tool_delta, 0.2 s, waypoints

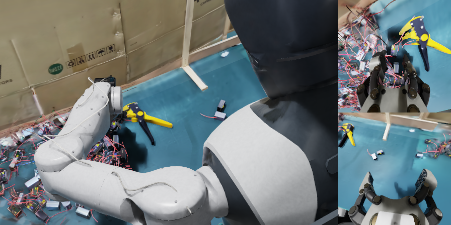R 358 1001 922, -56 60 58, 72 1 69, 121. L -185 1111 856, -3 90 43, 100 0 7, 40. Camera 1171, 0 78 62, 100 0 0

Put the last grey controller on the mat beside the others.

L501500511501500499499
